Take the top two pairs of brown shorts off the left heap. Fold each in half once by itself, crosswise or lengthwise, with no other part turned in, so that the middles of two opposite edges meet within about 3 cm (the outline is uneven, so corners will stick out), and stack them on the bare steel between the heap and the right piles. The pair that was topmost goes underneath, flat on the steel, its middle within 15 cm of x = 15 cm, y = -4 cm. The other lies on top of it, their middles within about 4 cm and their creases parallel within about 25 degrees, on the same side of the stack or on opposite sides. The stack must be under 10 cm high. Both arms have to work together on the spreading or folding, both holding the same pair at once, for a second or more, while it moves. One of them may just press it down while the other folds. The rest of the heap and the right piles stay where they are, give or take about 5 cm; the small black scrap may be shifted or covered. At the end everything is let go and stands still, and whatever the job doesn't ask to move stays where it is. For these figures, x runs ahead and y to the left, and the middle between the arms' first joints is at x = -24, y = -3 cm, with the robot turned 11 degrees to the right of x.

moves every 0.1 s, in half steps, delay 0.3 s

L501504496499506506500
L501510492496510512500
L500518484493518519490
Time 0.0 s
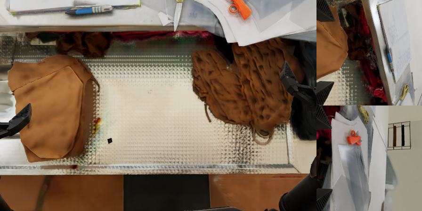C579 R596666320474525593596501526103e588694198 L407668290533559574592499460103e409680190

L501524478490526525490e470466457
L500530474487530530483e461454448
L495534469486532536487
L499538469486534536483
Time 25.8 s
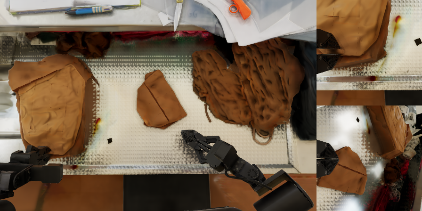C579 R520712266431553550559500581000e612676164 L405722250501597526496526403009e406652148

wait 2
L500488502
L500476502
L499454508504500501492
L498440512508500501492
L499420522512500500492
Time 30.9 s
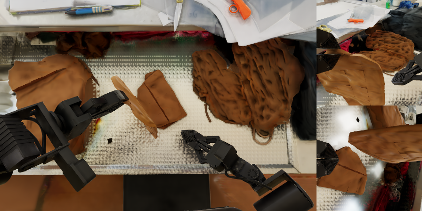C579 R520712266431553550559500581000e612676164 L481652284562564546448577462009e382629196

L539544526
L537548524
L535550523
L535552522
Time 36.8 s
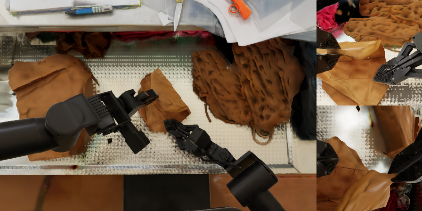C579 R510727274432554550559500580000e605684175 L497706296551577537437563455009e396613238

R546444489 L471536477493498509492
R538438500 L471538475491500509492
R535436507 L473544476490500511492
R535436507 L475546478492500511492
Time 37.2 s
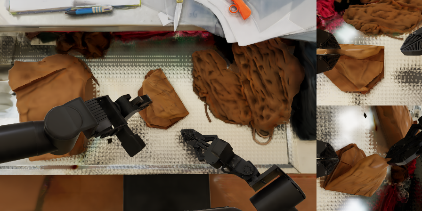C579 R524720267432554549559501580000e614675166 L491712292546582534433557452009e395614237

R527446506 L479546481493500509492
R519454505 L478546483493500507492
R506468503 L482542485493500507492
R496478501 L488540484495500505492
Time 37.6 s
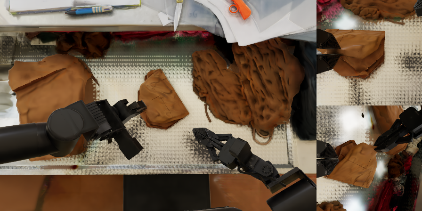C579 R532711268432554550560501580000e617671163 L486720288540586530430550450009e396615238

R490484499 L492530489
R490482500 L494524489495500503491
R490482500 L495514493e507498509
R490482500 L497508493
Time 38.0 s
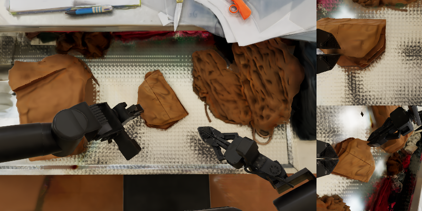C579 R534709269433554550560501580000e618670163 L484727287538588528428547449009e397617240

R494488501 L498502498
R496492501
R498496500
hold
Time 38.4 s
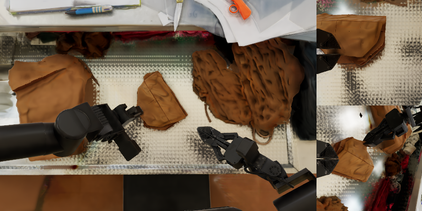C579 R533708269432553550559500581000e618670163 L483729286537589527428546448009e398617241

hold
hold
L498502498500500500521
L498502498500500500521
L500500500500500500517
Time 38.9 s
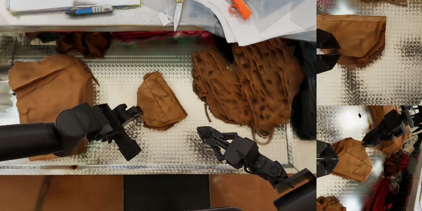C579 R533707269431553550559500581000e618670163 L483729286537589527428545448009e398617241

L500498500500500500507
hold
hold
hold
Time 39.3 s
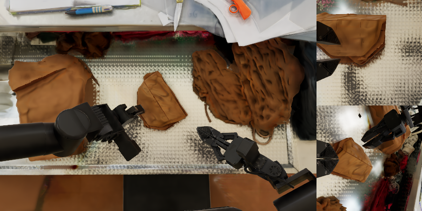C579 R533707269431553550559500581000e618670162 L483729286536589527428545448028e398617241

hold
L496492497
L493482495
L487462490
L482446487
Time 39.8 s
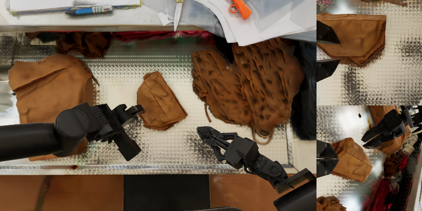C579 R533707269431553550559500581000e618669162 L483728286536589527428545448029e397617240

L477426488
L475414488
L477402492
L477396492
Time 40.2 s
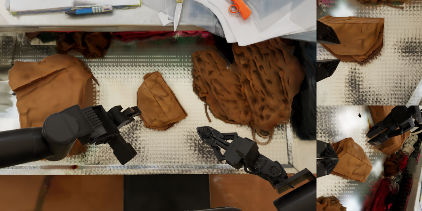C579 R533707269431553550559500581000e618669162 L479719282536590525427544448029e392615231

L479398495505498497500
L480404497505498495500
L486426500505498497500
L491444503
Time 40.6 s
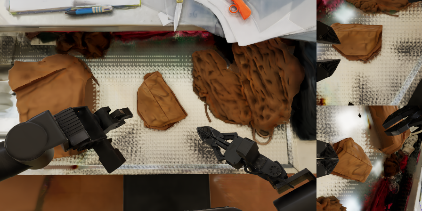C579 R533707269431553550559500581000e618669162 L474700278535590525427543448029e385617214

L498470500
L501488504
hold
hold
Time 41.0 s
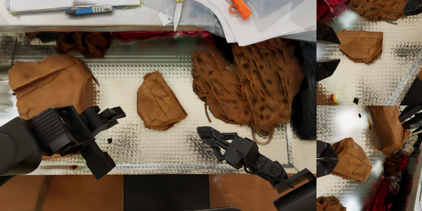C579 R533707269431553550559500581000e618669162 L471689277536589527428545448029e382623205

hold
hold
hold
hold
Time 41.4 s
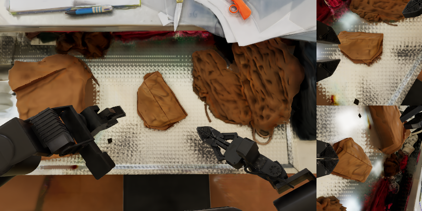C579 R533707269431553550559500581000e618669162 L471689277536589527428545448029e382623205

hold
hold
hold
hold
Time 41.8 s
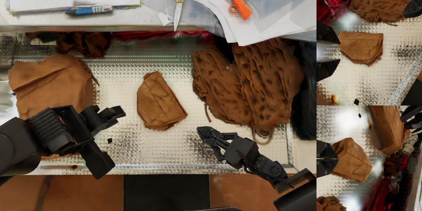C579 R533707269431553550559500581000e618669162 L471689277536589527428545448029e382623205

hold
hold
hold
hold
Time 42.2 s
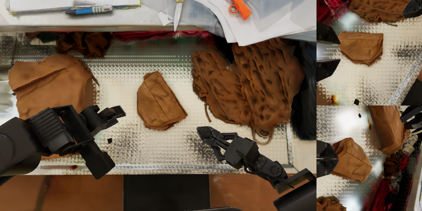C579 R533707269431553550559500581000e618669162 L471689277536589527428545448029e382623205

done
